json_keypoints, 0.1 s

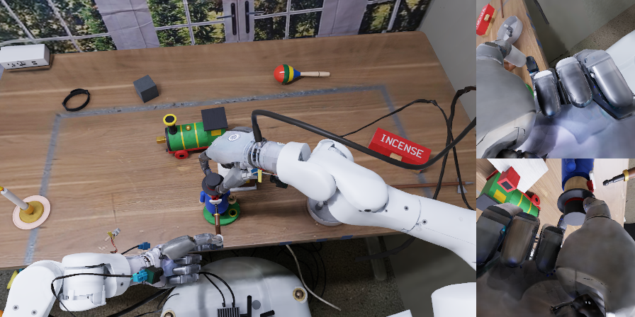R 395 1 185, -6 24 -97, -94 -34 -2, 29, tips -45 -150 226, -43 -190 227, -17 -148 123, 4 -150 118, 19 -160 112. L 276 14 124, -8 -100 1, -8 0 -100, 26, tips -68 143 223, -69 180 224, -34 144 125, -13 145 122, 3 153 113. Camera 44 12 879, 50 -9 -86, -17 -98 0
{"right": {"points": [402.5, -27.3, 300.9, 418.1, 9.2, 185.1, 372.4, -7.0, 184.0], "thumb": [-45.0, -150.0, 226.2], "index": [-42.7, -189.9, 227.2], "middle": [-16.6, -148.4, 122.8], "ring": [3.8, -149.8, 117.7], "little": [19.0, -160.1, 111.8]}, "left": {"points": [285.5, 133.7, 122.2, 274.5, 14.0, 100.8, 278.3, 14.2, 146.3], "thumb": [-67.7, 142.5, 222.8], "index": [-68.8, 180.2, 224.1], "middle": [-34.4, 144.1, 124.5], "ring": [-12.7, 144.9, 121.9], "little": [3.4, 152.5, 113.5]}}

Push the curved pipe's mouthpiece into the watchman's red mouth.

{"right": {"points": [402.3, -27.2, 301.0, 404.4, 4.5, 184.8, 385.5, -2.2, 184.4], "thumb": [-45.1, -149.9, 226.2], "index": [-42.6, -189.6, 227.2]}, "left": {"points": [291.8, 133.4, 123.8, 279.4, 14.0, 115.4, 281.7, 14.0, 135.3], "thumb": [-67.7, 142.4, 222.8], "little": [3.4, 152.7, 113.3]}}
